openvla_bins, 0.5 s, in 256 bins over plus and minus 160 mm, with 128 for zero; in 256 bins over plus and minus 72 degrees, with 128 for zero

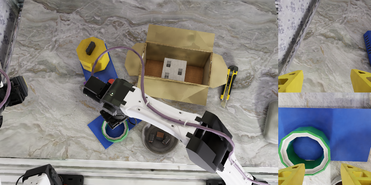R -66 79 876, -5 29 95, 78 -59 23, 44. L -371 -19 731, -19 -36 91, 95 -29 9, 57. Camera 935, -2 -35 -94

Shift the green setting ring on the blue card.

125 127 132 127 128 127 118 128 128 128 128 128 128 159
